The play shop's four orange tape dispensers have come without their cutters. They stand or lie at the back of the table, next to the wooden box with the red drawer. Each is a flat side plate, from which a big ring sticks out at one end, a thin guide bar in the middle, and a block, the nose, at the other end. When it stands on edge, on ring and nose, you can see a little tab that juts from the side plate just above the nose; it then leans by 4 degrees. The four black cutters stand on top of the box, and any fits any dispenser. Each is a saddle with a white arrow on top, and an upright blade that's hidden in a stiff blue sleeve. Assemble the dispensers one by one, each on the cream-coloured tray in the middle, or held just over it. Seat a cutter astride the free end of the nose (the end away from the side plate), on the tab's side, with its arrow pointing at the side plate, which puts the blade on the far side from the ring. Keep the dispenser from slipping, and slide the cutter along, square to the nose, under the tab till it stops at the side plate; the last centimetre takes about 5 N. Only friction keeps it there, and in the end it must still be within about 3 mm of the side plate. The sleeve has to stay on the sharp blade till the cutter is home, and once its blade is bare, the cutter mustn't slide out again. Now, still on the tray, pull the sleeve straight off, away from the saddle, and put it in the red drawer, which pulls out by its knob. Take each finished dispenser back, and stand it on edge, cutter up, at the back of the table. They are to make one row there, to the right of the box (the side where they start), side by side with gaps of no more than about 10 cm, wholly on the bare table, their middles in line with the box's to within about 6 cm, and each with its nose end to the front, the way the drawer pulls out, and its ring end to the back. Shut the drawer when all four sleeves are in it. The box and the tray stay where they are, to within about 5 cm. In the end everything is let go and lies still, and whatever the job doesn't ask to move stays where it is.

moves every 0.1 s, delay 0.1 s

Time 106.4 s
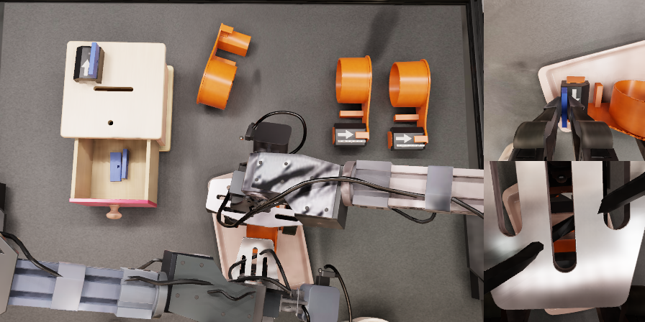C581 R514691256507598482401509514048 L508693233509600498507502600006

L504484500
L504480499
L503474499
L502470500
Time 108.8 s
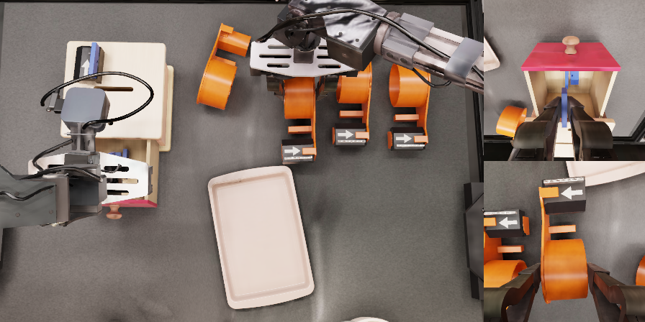C581 R528690308508598481400509504048 L458679275505596528400504502006

R498504519502502502490 L492541511500500504494
R498502516502502502490 L492539510500500504494
R498500513502501502516 L492530507
R499501513501501502516 L492523505
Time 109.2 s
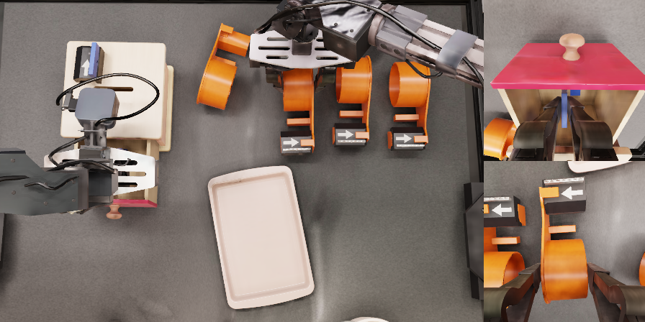C581 R528692311508598481400509504048 L458691278504596528400503501006

R499499512501502502514 L492515503500501503514
R499493512501502502500 L492511501500500503509
R498483513502502502500 L492504499500500503505
R498474514502502502500 L492499498500500503500
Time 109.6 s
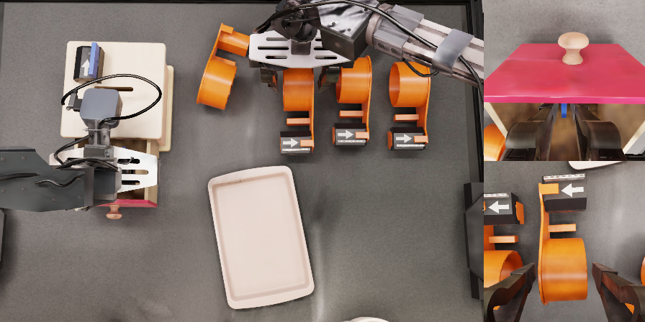C581 R528693311508598481400509504062 L458695279504596528400503502015

R496466514502496504500 L493484494
R494460514503491505500 L495471491
R489462514505478507500 L499456488501502499500
R485467513505467509500 L500449487500503498500
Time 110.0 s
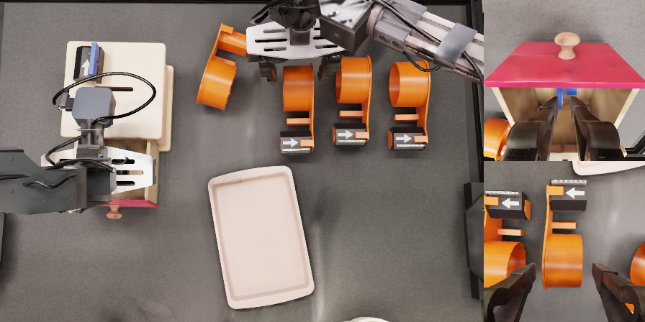C581 R527686313509598481401508493062 L457688278502596528400502500014

R480475509505457510500 L500445496498503497500
R478481507506452510500 L499444505497503496500
R477486507506449509500 L496453524495501498514
R476489508506448508500 L493461541493499501514
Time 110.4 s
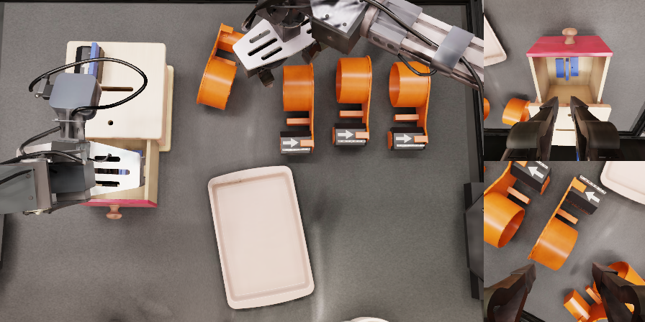C581 R521681314508599489420499440062 L457669277508596525400507505017

R476491509506449506500 L490475557489497505508
R476490508506449506500 L489484565487497507500
R476489507506449504500 L489494564486499506500
R476489508506449504500 L490498560486501504500
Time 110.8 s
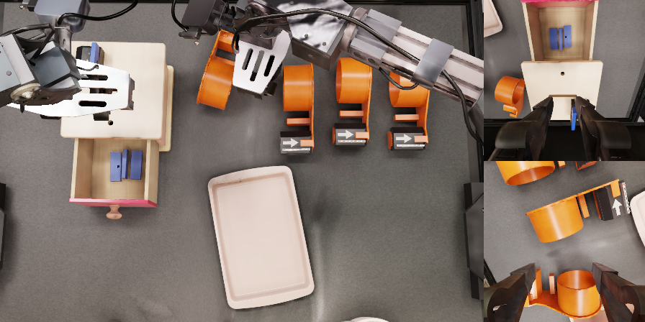C581 R514680315507600497476499403062 L454659297504599513400503503028

R476489508506449503500 L493507545489501501500
R475489507506449502500 L496514531492501500500
R475489507506450501500 L499515515495501500500
R475488506506450500500 L501515506
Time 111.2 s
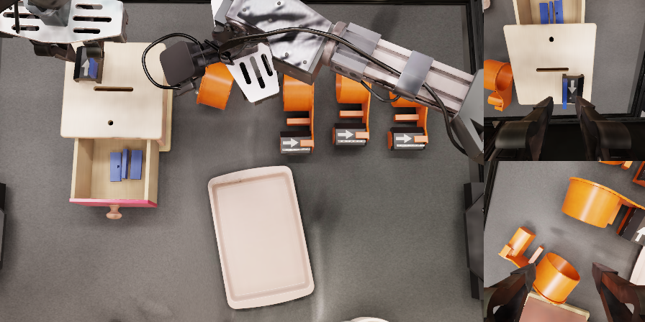C581 R507680315505600506543503410062 L451661312502600501400502503028

R477490507507452500500 L501510502
R477491506507454499500 L500506500
R481498507506464499500 L498505498
R485503506505473500500 L498504499
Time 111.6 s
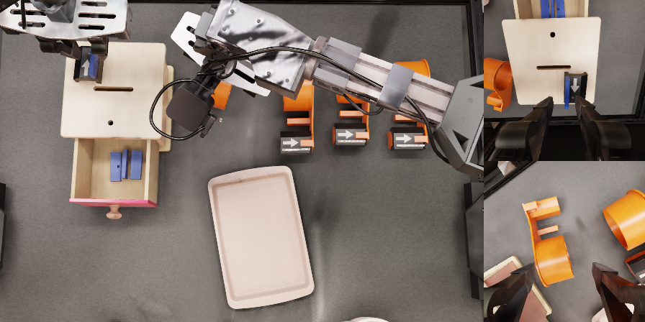C581 R499680315502599514588505453062 L452663314503600500400503503028

R490505506503485501500 L497505498
R494506506502494502500 L497505498
R498503505 L498504498
R499499505 L498504498
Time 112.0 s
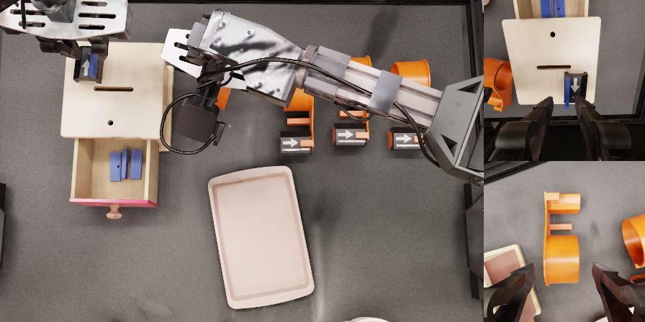C581 R496683316500598518596506471062 L452663314503600501400503503028

R500497504 L498504498
R500495504 L498505498
R500495504 L498504498
R499495504 L498504498
R499495503 L498504498
R500495504 L498504498
R499495504 L498504498
R500495504 L498504498
R500495504 L498502499
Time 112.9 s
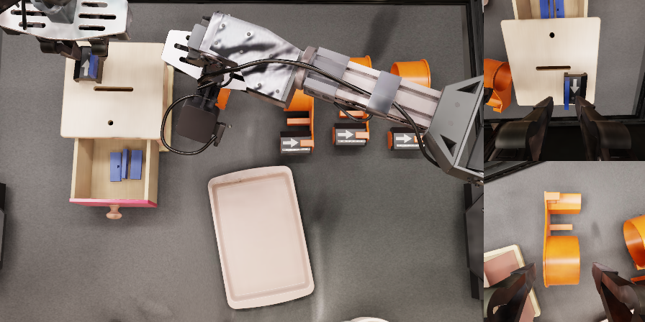C581 R496684316499598518596506471062 L452664314503600500400503504028

R500495504 L499502499
R499495504
R499495503
R500495504
R500495504
R500496504
R500495504
R499495503
R500496503
R500495504
R500496503
R499495503
R500496503
R500496504
R499497504
R499500504
R499506505
R500513505
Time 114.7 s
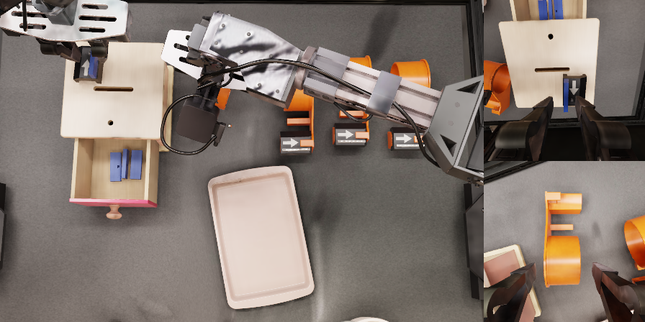C581 R495684316499598518596506472062 L452664313502600499400502504028

R502519505
R502521506
R503517506
R503513506
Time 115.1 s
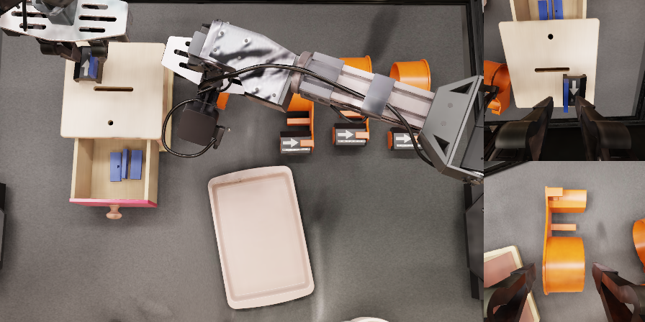C581 R495690316498598518596507473062 L452664313502600499400502504028

R503507506 L499502500
R503505506 L499503500
R503503505500501500460 L499509500
R503502505500501500460 L498515501
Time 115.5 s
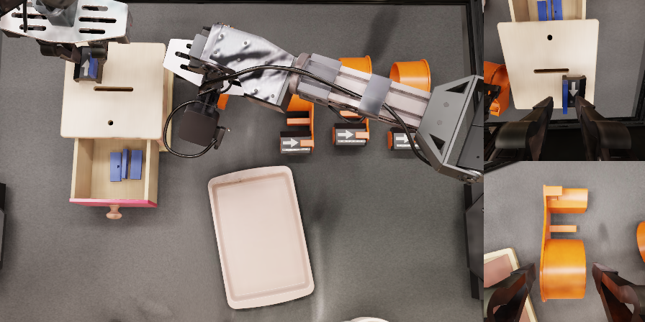C581 R495692316498598518596507473056 L451665313502600499400502504028

R503500505500501500460 L498518500
R503499504500501499460 L499519501
R503491502499501499460 L499515501
R503481500499501500460 L499511501
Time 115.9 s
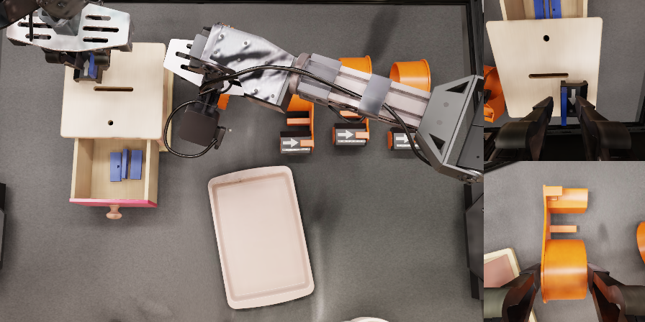C581 R495692316499598518596506473047 L451671313502600499400502504028

R500465495500502502490 L499506501500500500472
R498449491501503503490 L499506501500500501471
R496438479501508507490 L501507500499500501485
R495438467500513510490 L500507499499501501494
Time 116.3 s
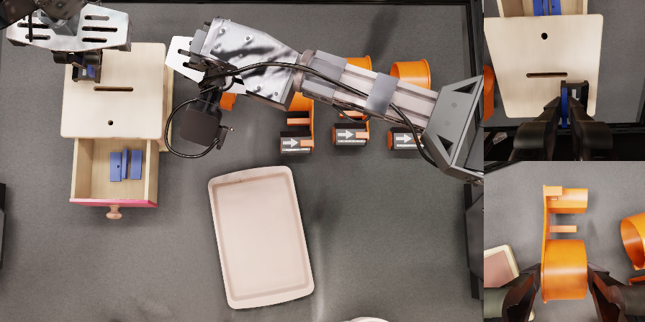C581 R497685314502599516595503470047 L450671313503600500400503504006

R497449459498523512490 L501506499499501501494
R502463455495531512490 L500506499499501501494
R506477456492541511490 L500501499
R509486459491547510490 L500496499
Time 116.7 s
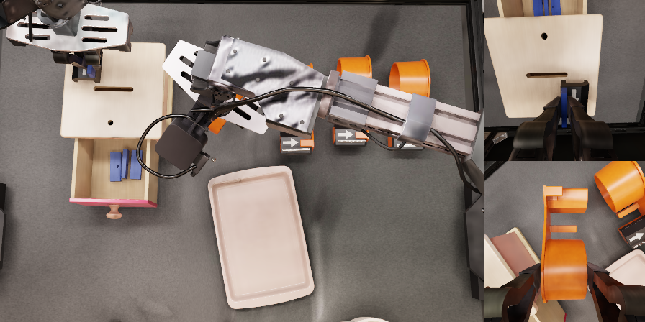C581 R497671300495599513579512440047 L450671313503600500400503504006

R510491460490551509490 L501482499
R510492461489551508490 L501470499
R509493461489551506490 L502463492501504499494
R510496462489552504490 L503461484503509498494
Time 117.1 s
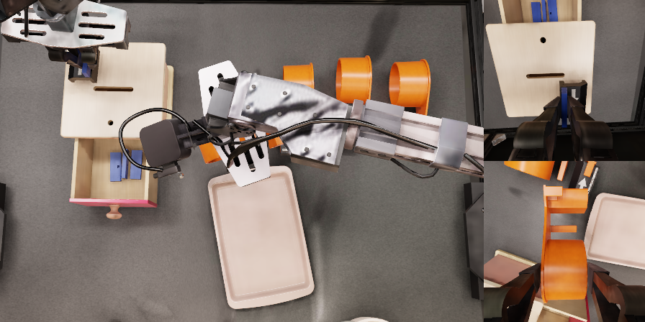C581 R502670286493600505525506403047 L449667312500600497400500504006

R509500466490552502490 L504471465504518496494
R509503469490551500490 L504482450504525496494
R509507473490552497490 L503495437504532495494
R509509476491552494490 L502502431504537495494
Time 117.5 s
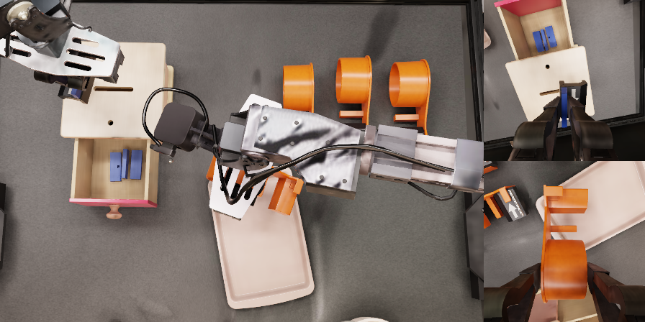C581 R506673273495600496459495409047 L450660299502600499404502527006

R509510477492552492490 L505506429504540494494
R510512477493551490490 L507508430504541494494
R510516477494548489490 L516511433504541495494
R509520478495545488490 L522513435503541497494
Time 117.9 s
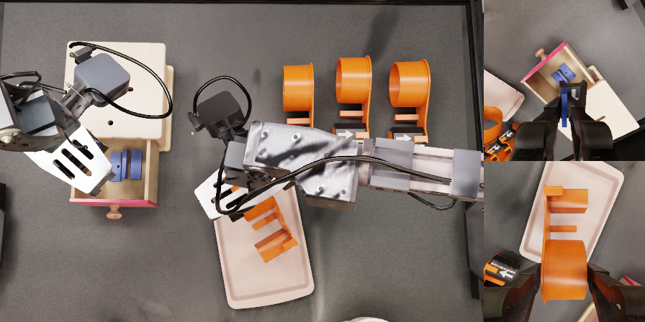C581 R510676265501599488411495456047 L452662274508600500429505570006

R508525483496534490490 L530515437502539498494
R505527488498524493490 L534518439502537499494
R503527494499513496490 L540519443502532499494
R501524497499506498490 L546517446502529499494
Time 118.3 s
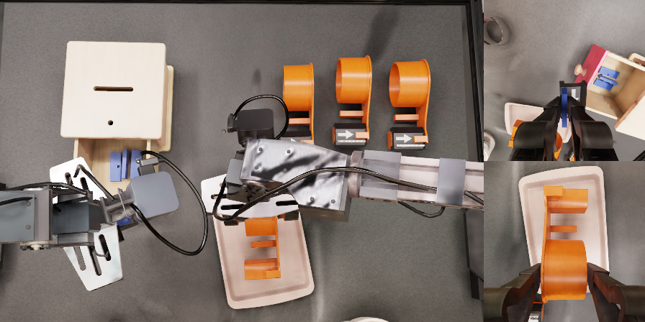C581 R512684259506598483400505494047 L461668252509600499469504595006

R500519499 L553519456501521500494
R501514500 L559520464501515500494
R501509501 L561522475501508499494
R501506501 L560522481501505499494
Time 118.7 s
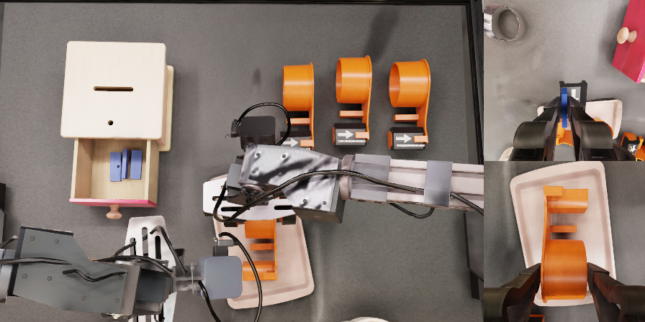C581 R512690258506598482400506497047 L478677238506600498493502600006

R501505501 L552521487500503498494
R500503501 L544520492500502498494
R500503501 L533514496500501497494
R501502501 L525509499500501497494
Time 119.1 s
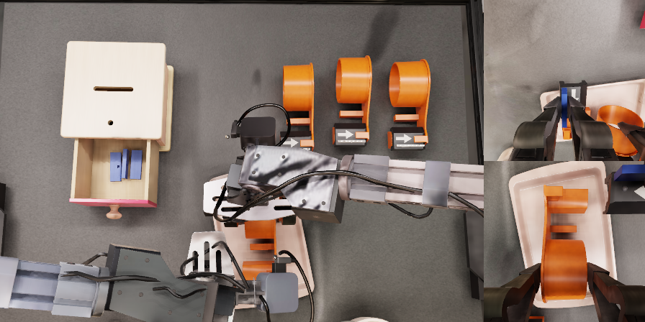C581 R512690258506598482400506497047 L494686235505600499496501600006

R500502501 L516502499499501497494
R500502502 L511498500499500497494
R500502501 L508494500499500497494
R500502501 L507493500500500497494
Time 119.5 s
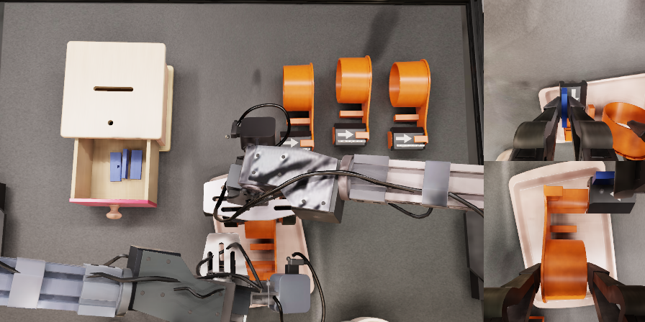C581 R512690258506598482400506497047 L497690235505600499497501600006

R500502501 L507493500
R500502501 L507493499499500497494
R501502501 L506493499
R500502501 L506493499
R501502501 L506493500
R501502501 L506493499
R500502501 L506493500
R500502501 L506493500
R501502501 L506493500
R500501501 L506493500
R500501501 L506493499
R501502501 L506494500
R501502501 L504495500
L502496500
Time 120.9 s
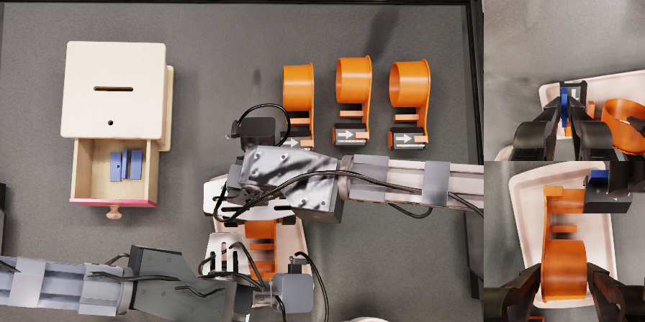C581 R512691258506598482400506497047 L499689235506600499497502600006

R500501501 L501496500
R500501501 L501496500
L501496499
R501502501 L501497500
R500501501 L501497500
L502496499
L501496500
L502497499
L503498499
L505499498501500499494
L507501498502500499494
L507504498
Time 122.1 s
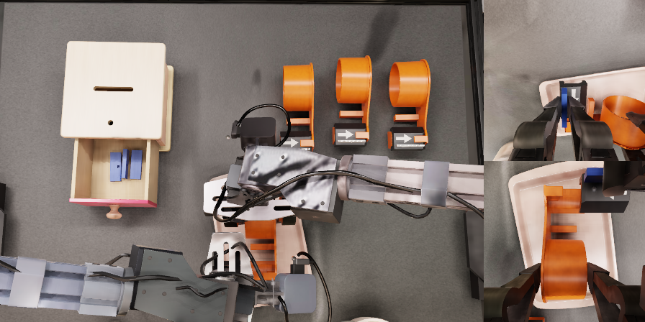C581 R513691258507598482400506498047 L500688235508600499497501600006

L506506497
L504505496501500499494
L503506497
L503507497
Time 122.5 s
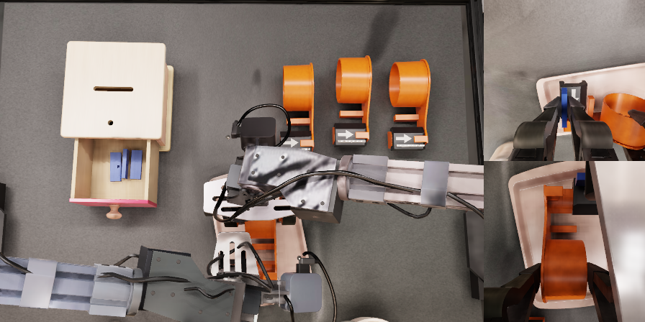C581 R513691258507598482400506498047 L502690235508600500497500600006

L501507497
L501508497
L501509498
L500507498
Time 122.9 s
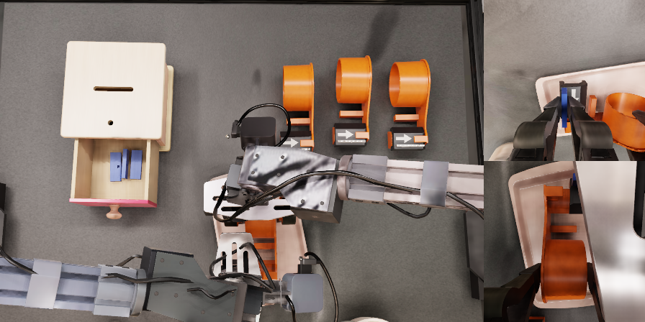C581 R513691258507598482400506498047 L503692235509600500497500600006

L500507498
L500508499
L499510499
L499510499
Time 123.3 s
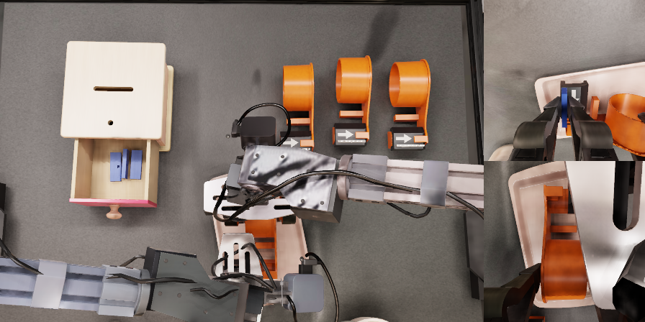C581 R513691259507598482400507498047 L503693235510600500497500600006

L498512500
L500500500500500500494
L500500500
hold
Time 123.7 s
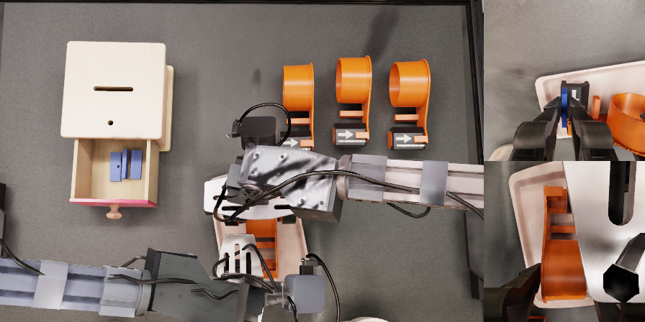C581 R513691259507598482400507498047 L504694234510599500498500600006

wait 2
L500501501
L502500502
L504500503
L506499503499500501494
L508499504499500500494
R500500501 L510498505
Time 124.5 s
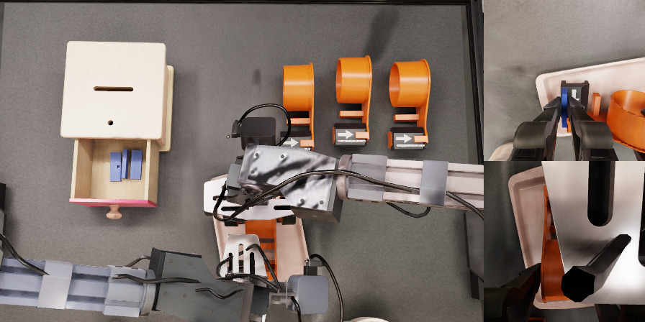C581 R513691258507598482400507498047 L505693234510600499498501600006

R499500501501501500490 L511499504500499499494
R498500500501502500490 L511499503500500498494
L507499503
R497499500500503500490 L510498503
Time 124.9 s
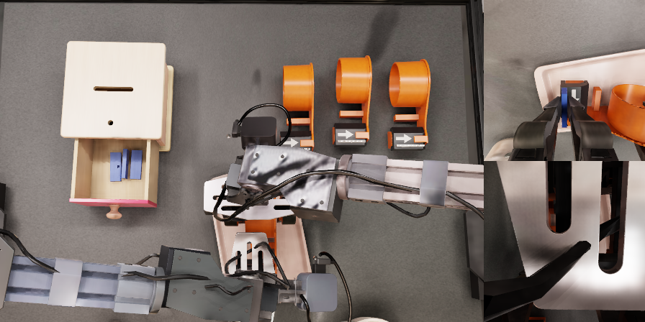C581 R513691258507598482400507499047 L508693235510599499498502600006

R496500500500504500490 L513498503
R496500500500503500490 L510498503
R495500500501504501490 L511498504500499497494
R493500501501505501490 L514497504500499496494
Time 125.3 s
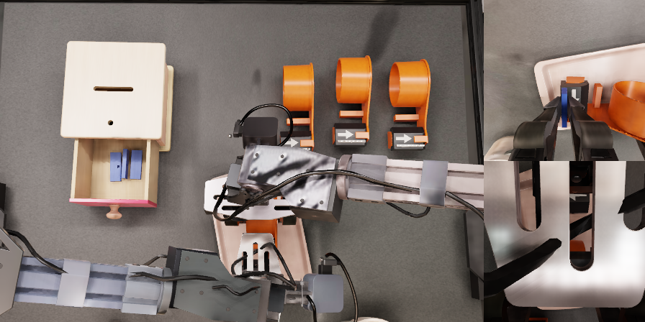C581 R513691258508598482400508500047 L510693234510599499499502600006

R493500501501505501490 L513498504500499496494
R492500501500506502490 L516497504500499495494
R490500501500507502490 L519496504500499495494
R489500501500508502490 L520496504500499495494
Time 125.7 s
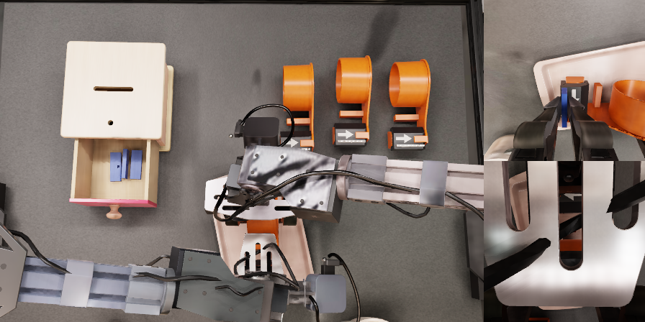C581 R514691258509598482400509501047 L511693234510600499499502600006

R488500501500508502490 L522496504500499494494
R500500500500500500490 L500500500500500500494
R500500500 L500500500
hold
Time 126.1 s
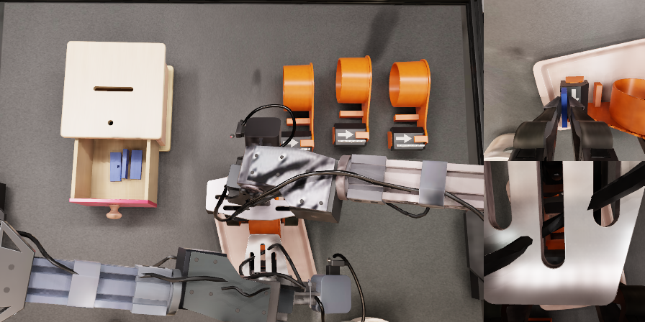C581 R514691258510598482401510501048 L512693234509600499498502600006

hold
L502499500
L502498500
L503494500
L504490500
L505485500
L505480500
L505475500
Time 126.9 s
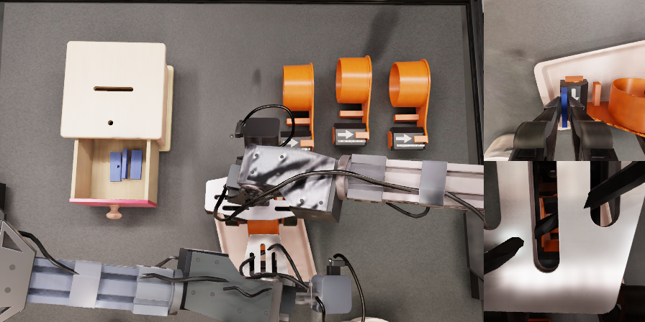C581 R514691258509598481400509501048 L511692234507600499498502600006

L504470500500500497494
L494466500500501498494
R502500500 L482464499500501500494
R503496501 L464467500500500501494
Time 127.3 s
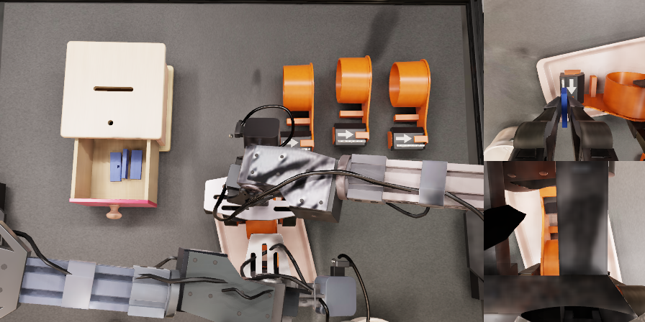C581 R513691258508598481400508502048 L511685234507600499498501600006

R502493503 L448473501501499503494
R500483507 L440479508502491502494
R495474510500501500490 L437482515503484500494
R485471521500502502490 L437486526504474495494
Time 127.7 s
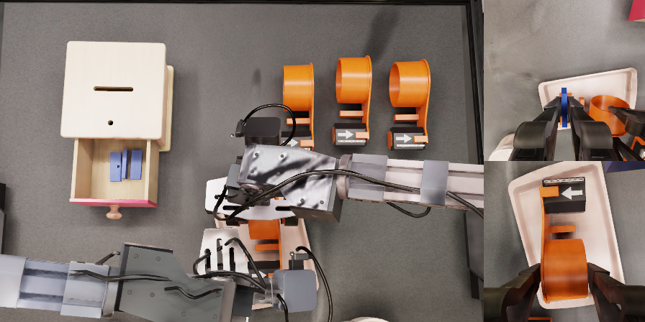C581 R514689258510598481401510502048 L494677237504600501491500600006

R477474531500503503490 L437490535505466492494
R476485546501503503490 L442493542505460491494
R478497555 L445496545505458490494
R487504563 L454499546505455492494
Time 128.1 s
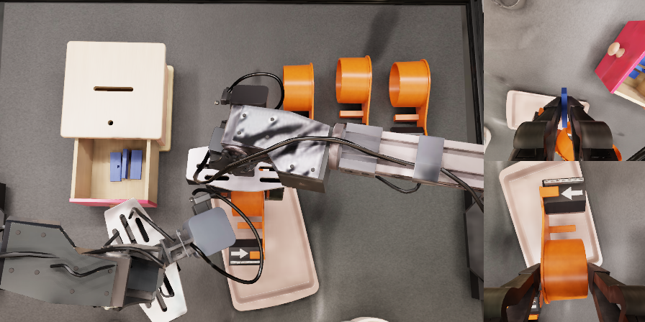C581 R506681269506598481400507505048 L474673248511599509449498586006

R494505567 L461501545504453494494
R499507567 L468503545504451496494
R500508566 L471504545505450497494
R501511559 L476510539505458499494
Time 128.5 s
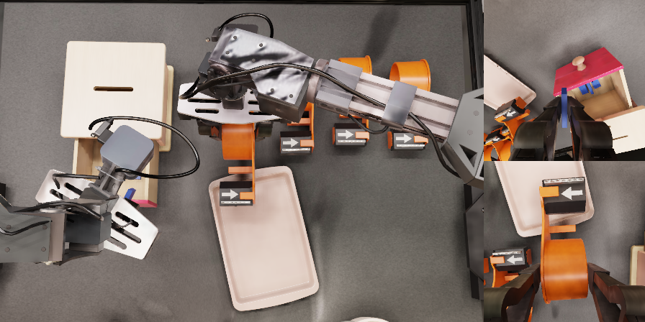C581 R504683291505598481400506505048 L463672263511597521409502541006

R501512554 L479515533504466499494
R500513545500500501490 L484525524503480501494
R500513537 L488532518502490502494
R499513525 L491539513501496503494
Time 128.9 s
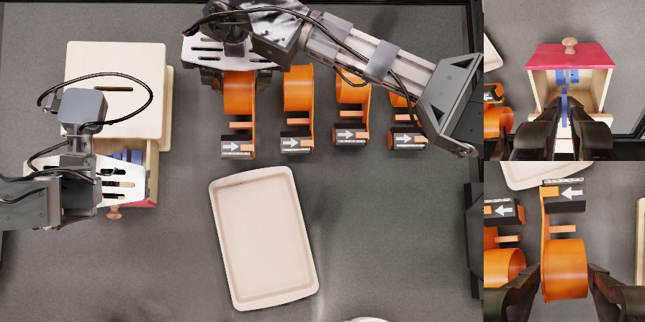C581 R504688309505598481400506506048 L458676274506596527400505504006

R499512516 L492543512501498504494
R499508508 L492542510500499504494
R499506505 L492540509500500504494
R499503504500499501516 L492531507500500503494
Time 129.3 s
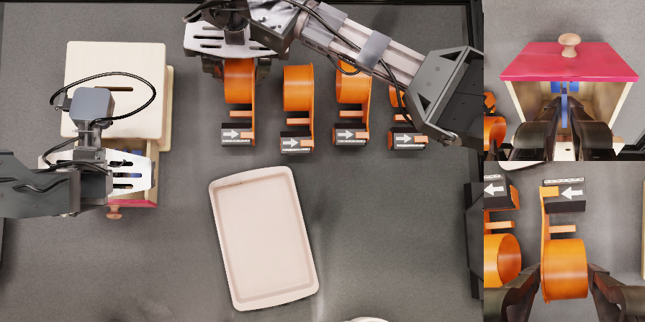C581 R504692314505598481400506506048 L457688278504596528400504502006

R499501504501499501516 L492525505500499503494
R499499503500499500514 L493516503500499503514
R500495502 L492512501500500503509
R500486498 L492505499500500503505
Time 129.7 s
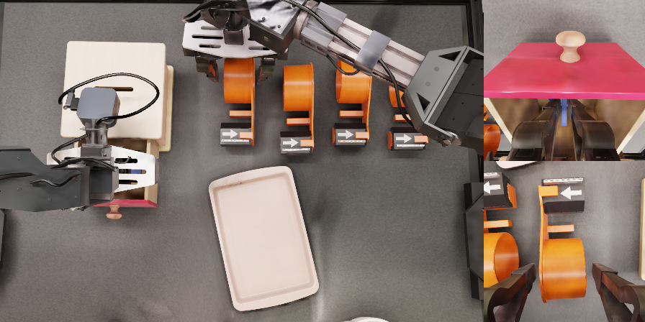C581 R503692314504598481400506506062 L457694280504596528400504502012

R499479494 L492500498500500503500
R500470486 L493487494500500503500
R500461477 L495473491
R504460469 L499462484502500501500
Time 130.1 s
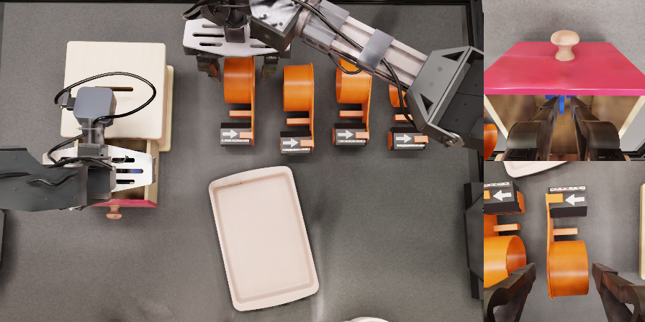C581 R504687312506598480400507507062 L456691279503596528400502501014

R509467465 L500458479
R510476472 L500466465506500502494
R509482480 L499475456509499502494
R506489489 L499493449514501501500
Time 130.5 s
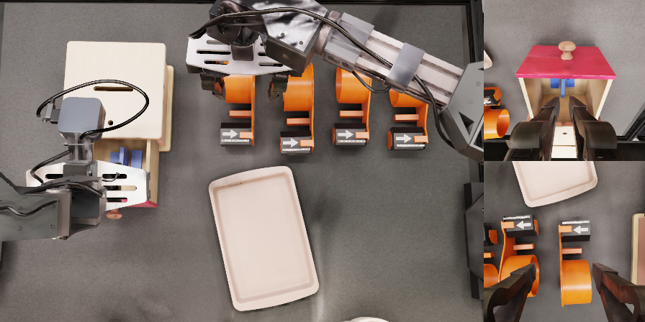C581 R507677302505598480400506506062 L457678270502595532400502499009

R503493495 L499506448517502500500
R501496497 L499523461515503500500
R500496497 L497536474512504501500
R500496497 L495540491507502502500
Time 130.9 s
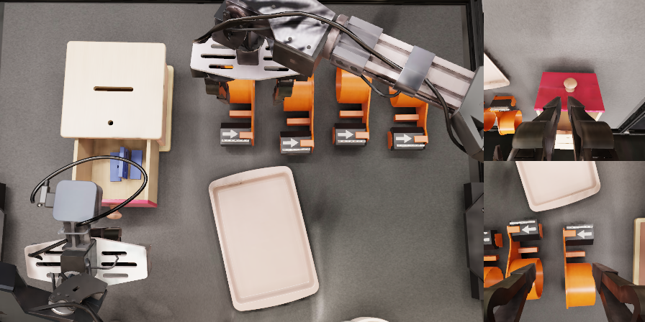C581 R508676300505598480400507506062 L458680253505589546400505501007

R500495497 L494539499504501503500
R500495497 L494528503503501503500
R500495497 L494518503502500503500
R500495497 L493510503502500503500
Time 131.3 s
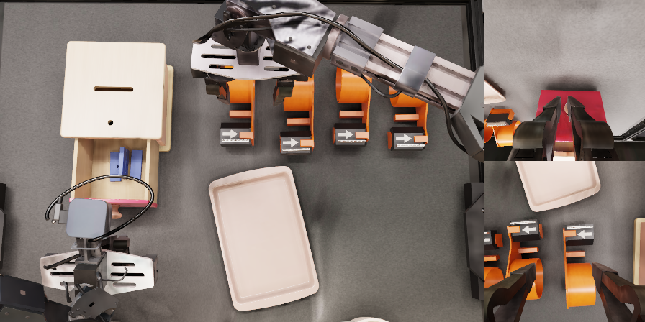C581 R508676300505598480400507506062 L459690251505587548400505501007

R500496497 L493507503502500503500
R500496497 L492506503502500503500
R499496498 L492506504503500502500
R500496497 L492506504503500502500
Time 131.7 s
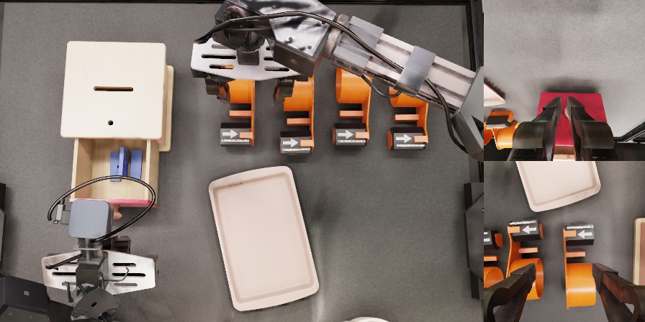C581 R508676300505598480400507506062 L459691251505587548400505501007

R500496497 L493505503502500503500
R500495498 L493505503502501503500
R499495498 L493505502502501503500
R499495498 L493505502502501503500
R500495498 L493505502502501503500
R499495498 L493505503502500503500
R499495498 L493505502502501503500
R499495498 L492505503502501503500
R500496497 L493505502502501503500
R499495498 L493504503502501503500
R499495498 L493504503502500503500
R500496499 L493504503502500503500
R500496499 L493504503502501503500
R500496499 L493504503502501503500
R499496498 L493504503502500503500
R499496498 L493504503502500503500
R500497499 L493505503502501503500
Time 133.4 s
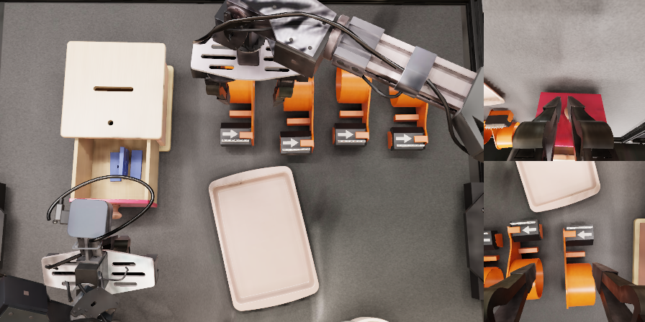C581 R508676300505598480400506506062 L459692251505587549400505501007

R499497499 L493504503502500503500
R500498499 L493504503502500503500
R500498499 L493505503502500503500
R500498499 L492505505502501503500
R500498499 L491505506502501504500
R500498499 L489505512502501504500
R499498499 L489505517503501504500
R500498499 L489504525502500503500
R500498499 L492503530
